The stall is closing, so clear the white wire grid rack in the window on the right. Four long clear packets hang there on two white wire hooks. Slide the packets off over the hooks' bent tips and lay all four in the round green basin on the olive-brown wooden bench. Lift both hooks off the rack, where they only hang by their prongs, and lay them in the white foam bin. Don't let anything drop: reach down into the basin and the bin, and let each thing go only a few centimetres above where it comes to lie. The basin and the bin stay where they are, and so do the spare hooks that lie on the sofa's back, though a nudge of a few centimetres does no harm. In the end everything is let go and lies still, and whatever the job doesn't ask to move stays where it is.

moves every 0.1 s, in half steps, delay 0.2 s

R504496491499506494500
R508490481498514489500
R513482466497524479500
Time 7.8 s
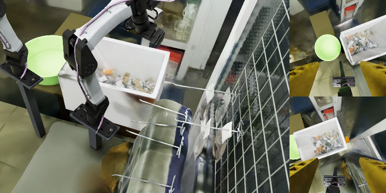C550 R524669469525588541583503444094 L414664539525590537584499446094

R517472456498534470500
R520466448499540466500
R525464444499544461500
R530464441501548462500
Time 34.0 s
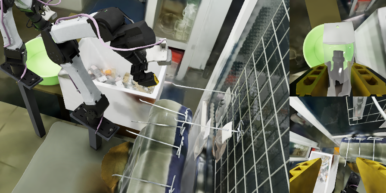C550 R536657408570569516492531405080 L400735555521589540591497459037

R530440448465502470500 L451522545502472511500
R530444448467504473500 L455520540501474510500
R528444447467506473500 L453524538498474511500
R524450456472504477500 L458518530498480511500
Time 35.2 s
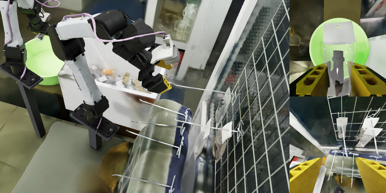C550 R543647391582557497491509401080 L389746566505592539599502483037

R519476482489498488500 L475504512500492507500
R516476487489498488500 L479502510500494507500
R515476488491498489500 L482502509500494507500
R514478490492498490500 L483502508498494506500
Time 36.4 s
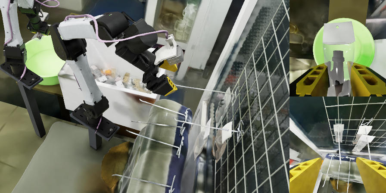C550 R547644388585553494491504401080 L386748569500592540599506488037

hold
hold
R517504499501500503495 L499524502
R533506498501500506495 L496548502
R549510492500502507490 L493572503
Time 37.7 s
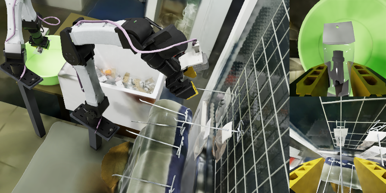C550 R564648387580559498494505400069 L382775567498594535599506490037

R560510485497506508500 L496572524511504498500
R562510483497506508500 L498574521511504498500
R560512482499506509500 L501574517509504497500
R555514486499508509500 L504572512509504497500
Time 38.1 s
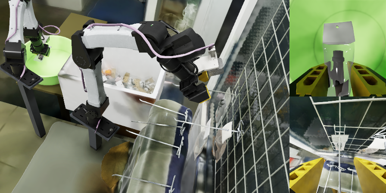C550 R574650385578562497493505400069 L381789568498594535599506490037

R545518489499506509500 L505564511508504498500
R532518492501506510500 L506550509507504497500
R525518490501506510500 L507538507507506497500
R523516491499506509500 L507530507507504497500
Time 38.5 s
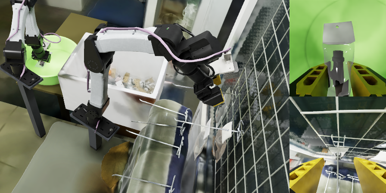C550 R583651384577564497493504400069 L380802569498593536599506490037

R521518494499504509500 L508528503505504496500
R517520497499504509500 L508526498504504498500
R512518496500504507500 L508518496
R512518496500504507500 L507512497
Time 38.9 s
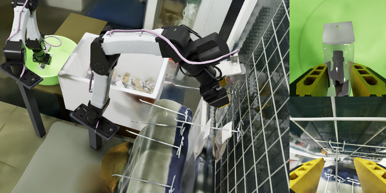C550 R587651383576564496492504400069 L380807570498592538599506490037

R512516496500506507500 L507510497
R517516497500504507500 L508512498
R517518497500504507500 L508514496
R515520496500504507500 L507514493
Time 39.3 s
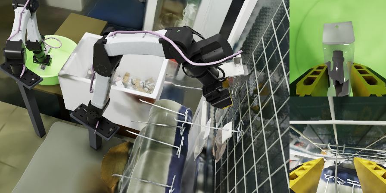C550 R589652383576565496492504400069 L380809570498592539599507490037

R509520497500504507495 L507508493499504497521
R505516496500504507495 L507504493499504497521
R502512497499504504490 L507502493499504497513
R502512497499504504490 L507502493
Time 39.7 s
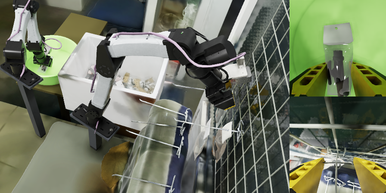C550 R591653382576565497492504400066 L380811570498592539599507490050

R502512497499504504490 L508502491
R502512497499504504490 L507502493
R502512497499504504490 L506502492
R501512498499504504495 L506502492
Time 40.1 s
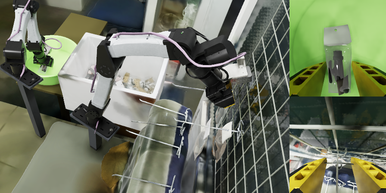C550 R591653383576565497492504400055 L380811570498592539599506489056

R501512498499504504495 L503502492
R501512498499502504495 L501502496
R501512498501502503505
R501512498
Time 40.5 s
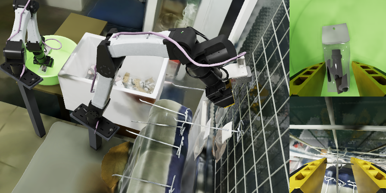C550 R591653382575566495491504400054 L381811569500592539599505488056

R503512499
R503512499
R503510499
R503510499
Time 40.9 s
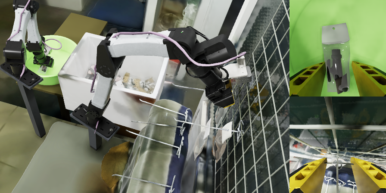C550 R591653382575566495490503401054 L381811569500592539599505488056

R503510499
R503510499
R501510498
R501510498
R501508498
R501508498
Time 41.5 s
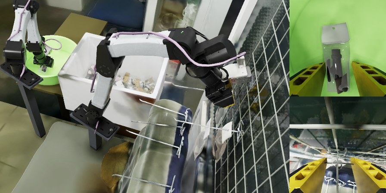C550 R591653382575566495490504401054 L381811569500592539599505488056

R501508498
R501508498
R501508498
R501508498
R501508498
R501508498
R480506501 L500482500
R457506503 L500466500
R436504506 L501442503
R416502511503498507500 L501416517
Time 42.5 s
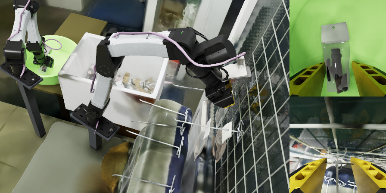C550 R591653382576565495490503401054 L381811568500593538599505488056

R396500513503498509500 L500392533510500499521
R381502513503498514500 L501384534512502501521
R380502514503498514500 L508390520508506498511
R380502514503498514500 L516396506506510499500
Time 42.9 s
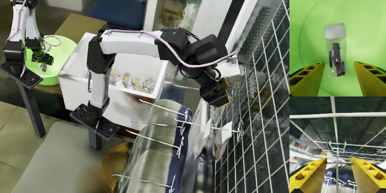C550 R587652383579562495491504401054 L381801567500593537599505488072

R402502514501498513500 L516424501502510497500
R402502514501498513500 L524424497502514497500
R399502515499500512500 L530420494503518495500
R412502514501500510500 L529432493503516495500
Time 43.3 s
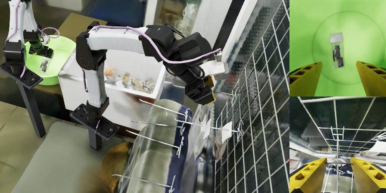C550 R576652383578563496491504401054 L382788567501592540599505486077

R402500514501500510500 L535424497508520496500
R399498515501500510500 L539420495509522494500
R411500515499498509500 L535434490506520494500
R405496516499500509500 L538424494509522494500
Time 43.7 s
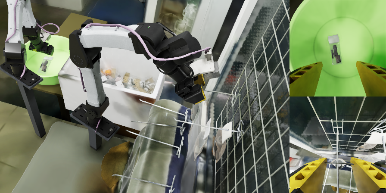C550 R568652384577564496491505401054 L385779564505591540598504479077

R401496516500500507500 L542422492509526494500
R414498515500500507500 L538434487506522494500
R412494516498500506500 L542428487506524494500
R415492516498500506500 L544424484506526494500
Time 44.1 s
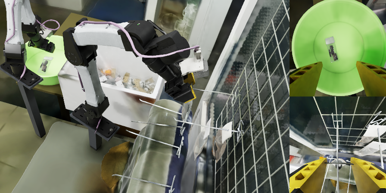C550 R560652384576564497491505401054 L389769561511590542595502470077

R427492516498500506500 L537438481503522495500
R426486518497502505500 L541430482504524493500
R424480517495502504500 L542428477504524493500
R428480517495502504500 L538440475503522492500
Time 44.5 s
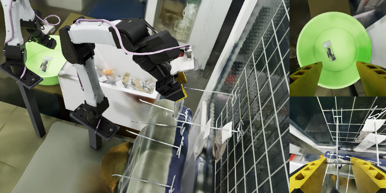C550 R554652385576565498492507401054 L394759559517588544592502460077

R416478526497500505500 L543432475504524493500
R407476535499498504500 L545430472503526492500
R415476535 L538442472502522494500
R425490558506496509500 L540434472503524492500
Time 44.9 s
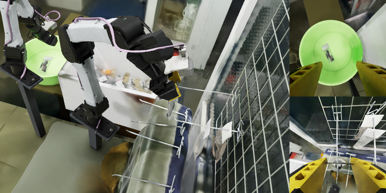C550 R549651385575567499492508401054 L398750556523587544587501451077

R429508582514492514500 L544432467503526492500
R433510580514494514500 L540442469502522494500
R428522591521494519500 L544434469503524492500
R428534606529490524500 L544430467503526492500
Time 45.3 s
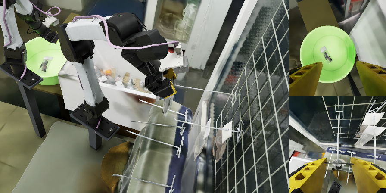C550 R546650387574567501493509401054 L403741553530585543582501443077

R451512581521492512500 L538440472503522492500
R459502576520494506500 L545430475506526492500
R460502579518494505500 L551424474507528490500
R464494569514494500500 L544434477506524492500
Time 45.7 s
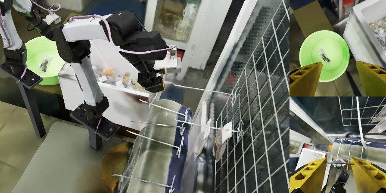C550 R539659399562577515495522403054 L408733548536584540576499435077

R461496570515496503500 L548430472507526490500
R460498574518496505500 L551430467507526490500
R459508588519494510500 L559426458507530490500
R455512590522496514500 L562422457508532488500
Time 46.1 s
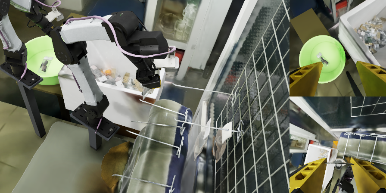C550 R536664409554580524497531405054 L413726543542583537568499426077

R454512584521498516500 L556428458508528488500
R454512580519500518500 L551438459505526489500
R455512578517502518500 L549446458504524491500
R455512576515502517500 L548446460505524489500
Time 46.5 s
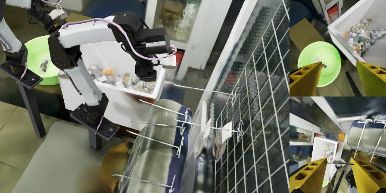C550 R531671424540584536498540408054 L421718537550580533557499418077

R457510572513504516500 L549446458507524490500
R459508569512504515500 L548446460508524488500
R462506568510506514500 L551448459508524488500
R464508569509506516500 L551450459506522487500
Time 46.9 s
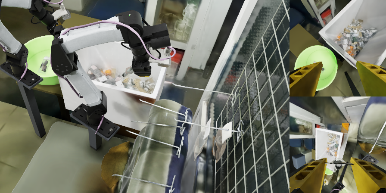C550 R524679438522588541494543410054 L426714530555579527547498412077

R466510569508506517500 L551450459506522487500
R467512567505506518500 L551450459506522487500
R467512567505506518500 L549452458504520486500
R466512566503506517500 L550454457504520486500
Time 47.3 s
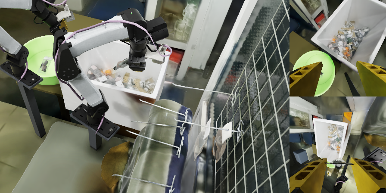C550 R518684448509591541491542410054 L432711524559578522537498407077

R464512565502506516500 L550456457504518486500
R463512567502506516500 L550456457504518486500
R461510566499506516500 L551456459504518486500
R461510566497506515500 L550454461506516484500
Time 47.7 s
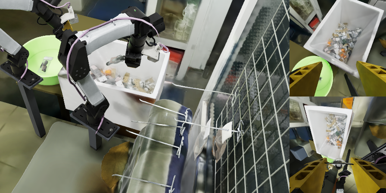C550 R510692461493593536487535407054 L439708516563576514524497403077

R460510564494504516500 L551452462506516484500
R460510564494504516500 L553452463507516483500
R460508564494504513500 L554450466507516483500
R459504566495504511500 L554450466508516484500
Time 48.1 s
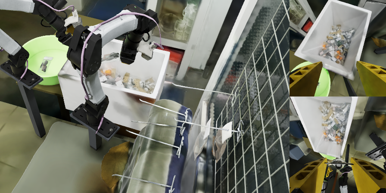C550 R503700471481594527485525404054 L445707508566575506514496401077

R456498569493502510500 L555452467508516484500
R457496568494502508500 L554454469508516484500
R472484549499504504500 L540462483506508487500
R473482540499504504500 L535462487506506487500
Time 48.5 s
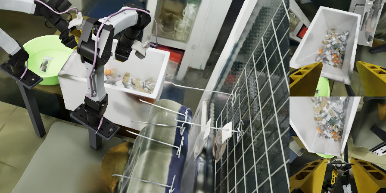C550 R495708480472595516485512402054 L451705501569573499503496400077

R476476537499504504500 L534462489506506487500
R475478538498502503500 L536462485506508487500
R475478527 L531462489506506487500
R478474519499502504500 L529462493506504487500
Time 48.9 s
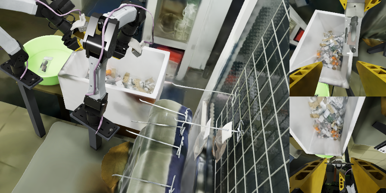C550 R491711487469595509485505401054 L455704497570572495497496400077

R483470515502502504500 L526462493506502487500
R483470518502500504500 L525464495506502487500
R481470514502500504500 L524464497506502487500
R482468512502500504500 L523466498505502489500
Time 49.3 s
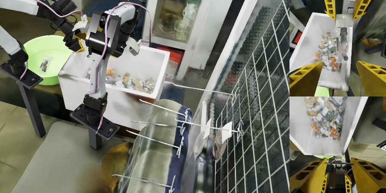C550 R488714490467594505485500401054 L457703494570571493493497400077

R482466512502500504500 L524466497505502489500
R483466511502500504500 L524464497505502489500
R484466506 L523464498505502489500
R487464501504500505500 L519466500505500489500
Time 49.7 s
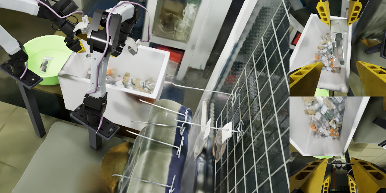C550 R487716493467594502485497401054 L458703493570570492491497400077

R490460501505502503500 L517466504505500489500
R491460499507500504500 L515468503505500489500
R491458499508500503500 L514468504505500489500
R491458499508500503500 L514468504505500489500
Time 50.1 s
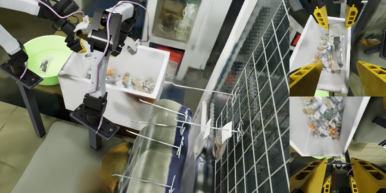C550 R486716493466594501485495401054 L459703493571570491491497400077

R493462500508500503500 L512470503504500491500
R494470498506500502500 L509476501504500493500
R495476497 L503484499
R497484498 L500492500
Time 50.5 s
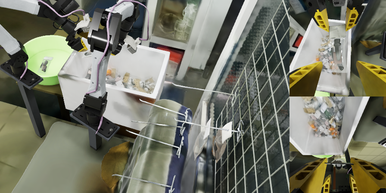C550 R485714494465594501485496401054 L460700493573568492490498400077

R499492502
hold
hold
hold
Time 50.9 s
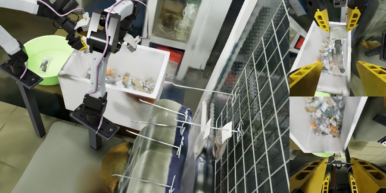C550 R485711493465594503485498401054 L461699493574567493490500400077

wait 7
L511514498
L524526497
L534536496
L534540496
L530536498
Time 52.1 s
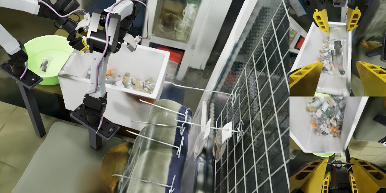C550 R485711493465594504485498401054 L462700493574567493490500400077

L520532499
L516532498
L511534498
L509534497
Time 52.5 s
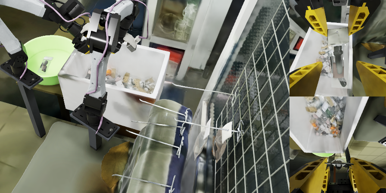C550 R485711493465594504485498401054 L467702493574567493490500400077

L508536496
L508536496
L506534494
L501530496498500503495
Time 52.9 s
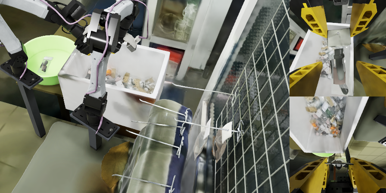C550 R485711493465594504485498401054 L470704493575566493490501400077

L496526495498500503495
L493526496498500503490
L493526496497500505490
L492526494497500505490
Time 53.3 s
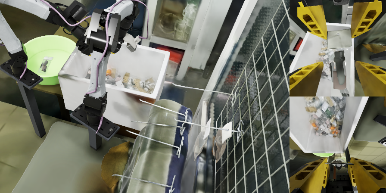C550 R485711493465594503485498401054 L471705493575566493490501400073

L493522496497500505490
L495512497499500502490
L499504497500500500490
L501500498500500500490
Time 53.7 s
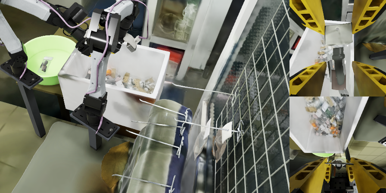C550 R485711493465594503485498401054 L470708492574567493491500400056

L501498498500500500490
L500500500500500500490
L501500498500500500490
L501498498500500500490
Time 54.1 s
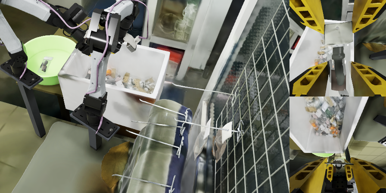C550 R485711493465594503485498401054 L470708492574567493491500400041

L501498498500500500490
L501500498500500500490
L501498498500500500495
L501498498500500500495
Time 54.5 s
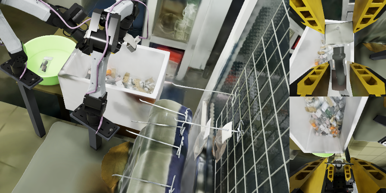C550 R485711493465594503485498401054 L470708492574567493491500400035

L501500498500502500495
L500498500500502500505
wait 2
R500500500502500501526
R500500500502500501526
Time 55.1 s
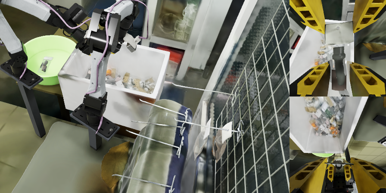C550 R485711493465594503485498401054 L470708492574567493491500400035

R500500500502500501517
R499500497
R499500494
R497500493 L502496501
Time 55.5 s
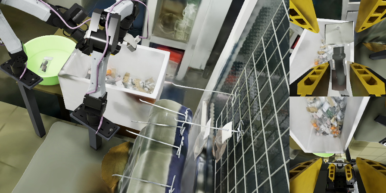C550 R485711494465594504485499401080 L470709492573568493491499400035

R510488481506502499500 L485496516500492500500
R523478465513504494500 L466498533499484502500
R536462449521504490500 L449498548499476502500
R549446444530504487500 L434500557499472504500
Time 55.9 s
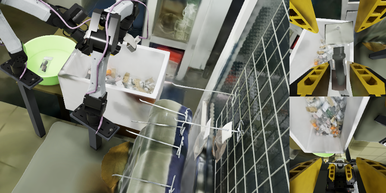C550 R485712493465594504485499401080 L470709493573568493491499400035

R555446435529504481500 L421512565499464509500
R556454434528502480500 L418518566497464512500
R553458439526500479500 L420520555497466512500
R553460442525500476500 L421518553497468512500
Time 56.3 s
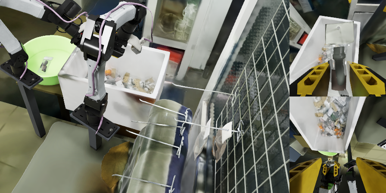C550 R492704486469593520479514403080 L462707501574567502503499400035

R551460440525500473495 L420518552497468512500
R548460438523498472495 L420518552497470512500
R548458438520498470490 L421518551497470512500
R546460437518498469490 L421520546497472512500
